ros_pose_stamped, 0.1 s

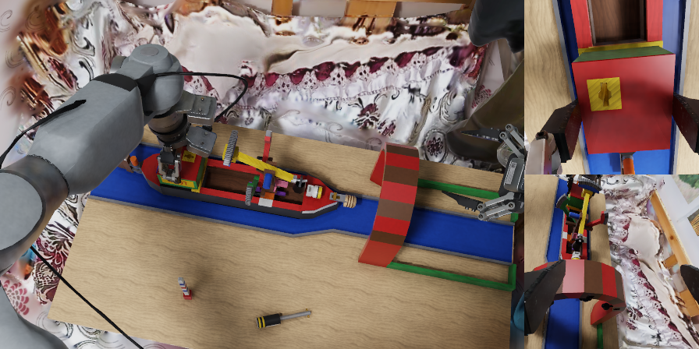R 492 -212 470, 47 73 -50, 87 -26 43, 91. L 597 228 208, -1 0 -100, -98 18 1, 66. Camera 106 59 1290, 40 1 -92, 3 -100 0
right_pose: {position: {x: 0.4923, y: -0.2119, z: 0.4703}, orientation: {x: -0.626, y: -0.597, z: -0.486, w: 0.120}}
right_gripper: {position: 0.0907}
left_pose: {position: {x: 0.5965, y: 0.2278, z: 0.2076}, orientation: {x: 0.642, y: -0.766, z: -0.002, w: 0.005}}
left_gripper: {position: 0.0661}

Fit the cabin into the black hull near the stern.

right_pose: {position: {x: 0.4923, y: -0.2121, z: 0.4703}, orientation: {x: -0.626, y: -0.597, z: -0.486, w: 0.120}}
right_gripper: {position: 0.0912}
left_pose: {position: {x: 0.5967, y: 0.2278, z: 0.2076}, orientation: {x: 0.642, y: -0.767, z: -0.001, w: 0.005}}
left_gripper: {position: 0.0808}
